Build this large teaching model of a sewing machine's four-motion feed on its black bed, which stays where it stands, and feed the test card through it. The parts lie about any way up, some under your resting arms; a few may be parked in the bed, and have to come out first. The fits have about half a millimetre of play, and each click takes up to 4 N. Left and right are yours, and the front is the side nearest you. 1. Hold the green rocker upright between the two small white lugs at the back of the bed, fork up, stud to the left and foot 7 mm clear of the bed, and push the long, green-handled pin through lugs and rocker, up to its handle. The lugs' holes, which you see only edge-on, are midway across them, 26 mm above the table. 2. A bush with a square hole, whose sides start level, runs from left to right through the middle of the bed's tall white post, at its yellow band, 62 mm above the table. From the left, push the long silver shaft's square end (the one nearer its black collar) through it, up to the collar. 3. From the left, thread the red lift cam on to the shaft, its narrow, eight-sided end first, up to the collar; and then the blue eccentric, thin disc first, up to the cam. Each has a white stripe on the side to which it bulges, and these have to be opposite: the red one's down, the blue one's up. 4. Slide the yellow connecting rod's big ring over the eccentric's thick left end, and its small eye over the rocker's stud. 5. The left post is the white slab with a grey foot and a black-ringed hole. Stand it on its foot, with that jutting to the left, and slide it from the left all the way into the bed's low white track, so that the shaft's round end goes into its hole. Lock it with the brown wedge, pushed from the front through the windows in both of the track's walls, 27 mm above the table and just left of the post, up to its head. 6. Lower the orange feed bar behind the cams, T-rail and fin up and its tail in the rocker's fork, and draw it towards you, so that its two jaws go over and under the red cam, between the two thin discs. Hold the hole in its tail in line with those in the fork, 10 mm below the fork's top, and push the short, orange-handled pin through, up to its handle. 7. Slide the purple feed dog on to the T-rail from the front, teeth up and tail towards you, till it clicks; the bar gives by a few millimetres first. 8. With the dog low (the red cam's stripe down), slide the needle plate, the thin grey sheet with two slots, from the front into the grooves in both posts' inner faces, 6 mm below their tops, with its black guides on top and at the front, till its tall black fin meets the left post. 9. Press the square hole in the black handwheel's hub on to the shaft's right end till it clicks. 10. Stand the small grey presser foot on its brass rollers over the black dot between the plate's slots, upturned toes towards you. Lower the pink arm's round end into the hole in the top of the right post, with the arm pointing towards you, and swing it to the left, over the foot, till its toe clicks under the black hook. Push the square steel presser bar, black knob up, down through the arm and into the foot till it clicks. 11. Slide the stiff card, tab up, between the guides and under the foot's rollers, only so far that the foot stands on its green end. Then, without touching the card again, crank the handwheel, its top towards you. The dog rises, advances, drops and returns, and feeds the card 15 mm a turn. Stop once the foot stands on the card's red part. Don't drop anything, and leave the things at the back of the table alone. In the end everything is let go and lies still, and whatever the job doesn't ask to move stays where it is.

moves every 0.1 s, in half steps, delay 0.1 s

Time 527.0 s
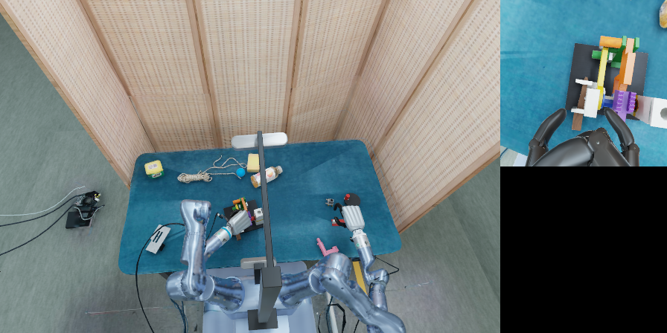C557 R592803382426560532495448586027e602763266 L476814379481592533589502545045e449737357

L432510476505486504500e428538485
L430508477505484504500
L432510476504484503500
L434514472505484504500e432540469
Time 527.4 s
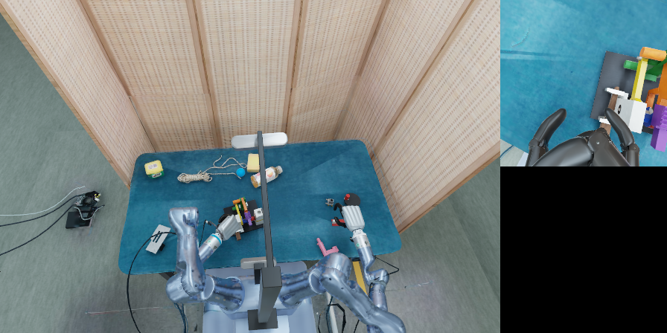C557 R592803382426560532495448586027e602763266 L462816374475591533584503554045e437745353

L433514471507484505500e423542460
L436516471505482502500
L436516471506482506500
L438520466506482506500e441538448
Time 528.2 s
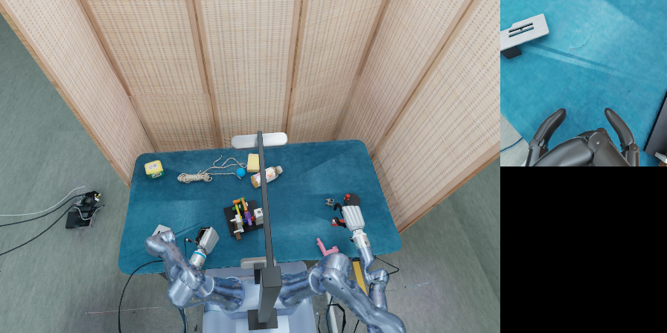C557 R592803382426560532495448586027e602763266 L438823363460585534569504572045e416760336

L433522473506482506500e446514432
L430522477506482506500
L432522481506484506500
L435524481506484506500e468510438
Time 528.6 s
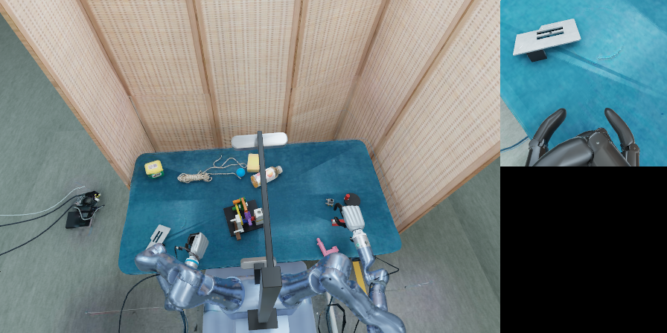C557 R592803382426560532495448586027e602763266 L425828358453582532560503580045e408764324

L433526482506484506500e469508432
L431526483506484506500
L437532485506484506500
L441540485506486506500
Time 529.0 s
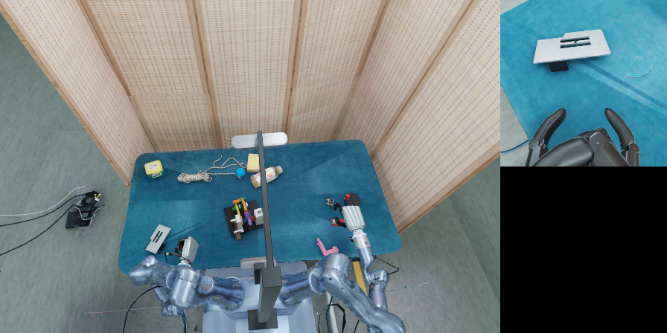C557 R592803382426560532495448586027e602763266 L410834355446579529549501587045e404767312

L448540485506488506500e503522448
L466524489503492505500e501514461
L474520494501494502500
L473518501
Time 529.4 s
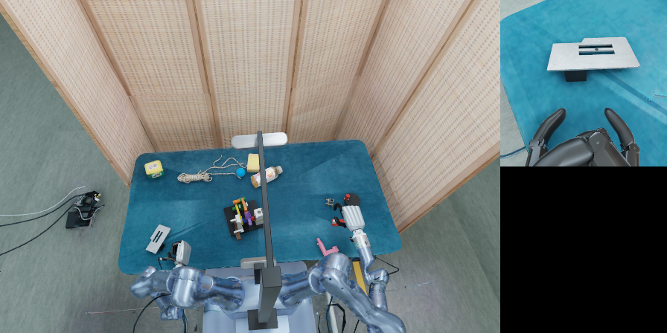C557 R592803382426560532495448586027e602763266 L403840353443577528544500590045e405770305

L470518500499496503500
L477514499
L483512498
L486510499501498502500
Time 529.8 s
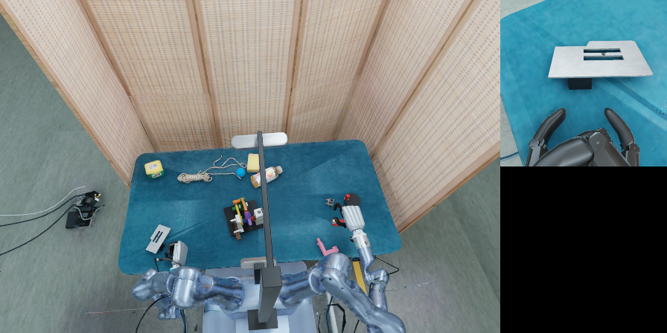C557 R592803382426560532495448586027e602763266 L398843354442577527542500591045e406771303

L486508499
L488508500
L486508499501496502500
L488508500
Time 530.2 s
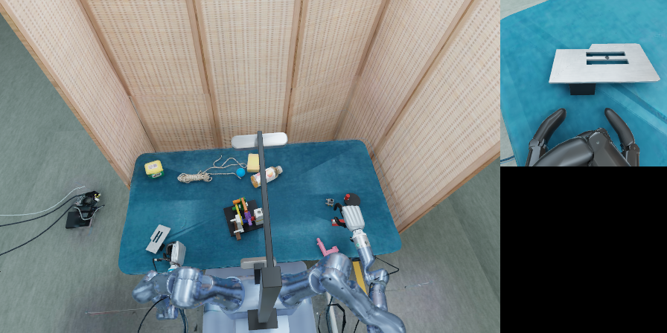C557 R592803382426560532495448586027e602763266 L395845354440576527541500591046e407772302

L495506498
L496502497
hold
hold
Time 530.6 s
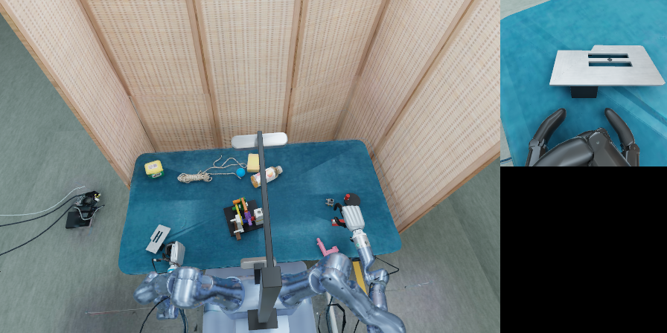C557 R592803382426560532495448586027e602763266 L395845354440576526540500592046e408773301

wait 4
L495502503
L490504506
L487504505
L487504505
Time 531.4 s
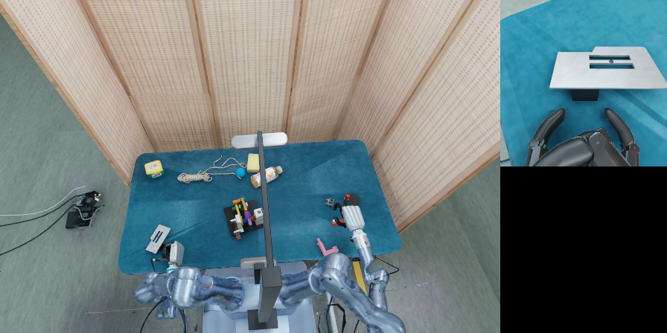C557 R592803382426560532495448586027e602763266 L393846354440576526540500592046e408773301

L490502503
L489502504
L487504505
L487504505
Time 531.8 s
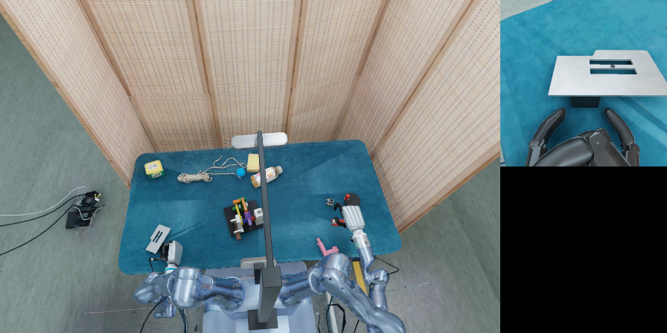C557 R592803382426560532495448586027e602763266 L391847355440576526540500592046e408773301

L488506507
L493504504
L492502502
L489502504
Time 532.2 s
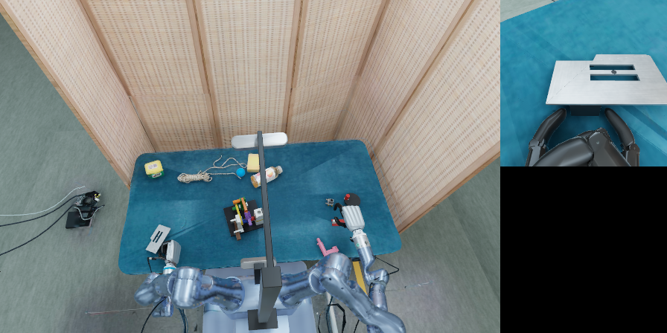C557 R592803382426560532495448586027e602763266 L389848356440576526540500592046e408774301

L491502505
L497502502
hold
hold
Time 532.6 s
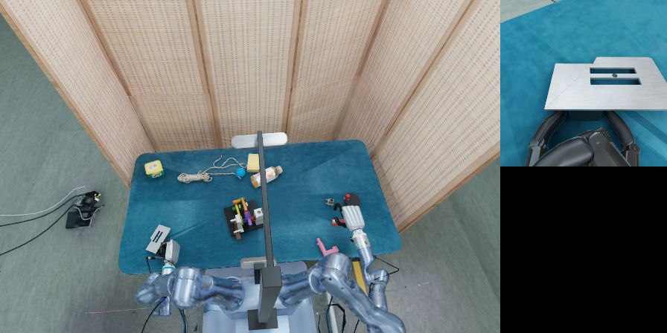C557 R592803382426560532495448586027e602763266 L388848357440576526540500592046e408774301

hold
L500500500500500500460
L500500500500500500460
L500500500500500500471
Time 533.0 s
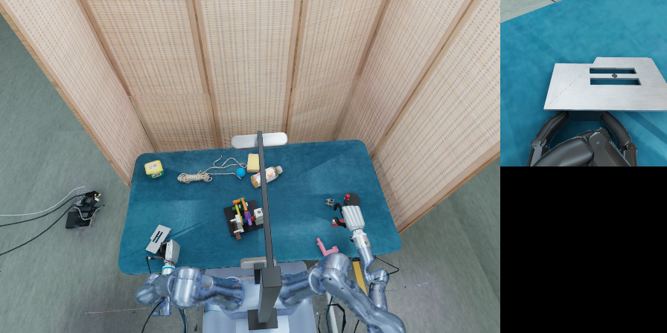C557 R592803382426560532495448586027e602763266 L388848357440576526540500592034e408774300

L500500500500500500472
L500500500500500500472
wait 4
R477510508484500504500
R453522515470500508500
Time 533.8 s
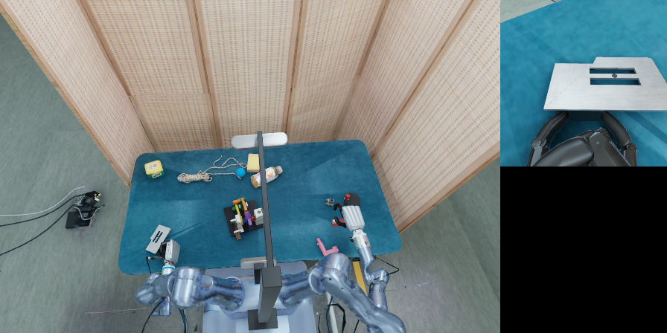C557 R591803382426560531496450587028e602763267 L388848357440576526540500592034e408774300

R443528518464498509500
R449532515461500508500
R447530516463500507500
R447530516463498507500
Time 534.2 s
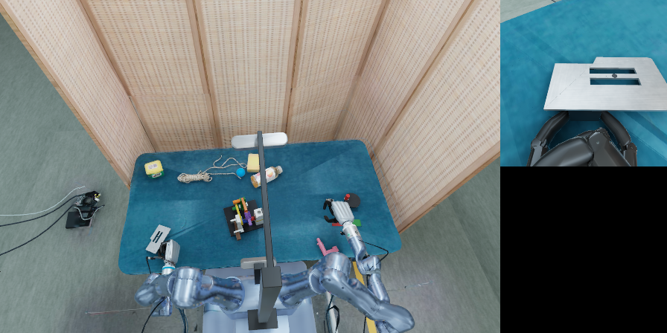C557 R580808386422560515498473596028e609758272 L388848357440576526540500592034e408774300

R447528516463498507500
R444528515463498507500
R443528513463498507500
R443528513463498507500
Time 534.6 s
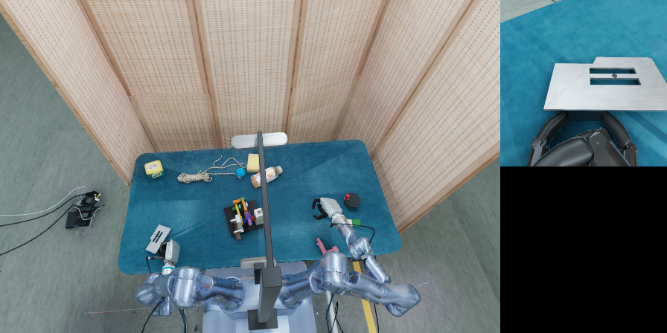C557 R569813389418557499498499600028e617754288 L388848357440576526540500592034e408774300

R443526513463498507500
R445528512463498507500
R445526512464498509500
R445526512462498510500
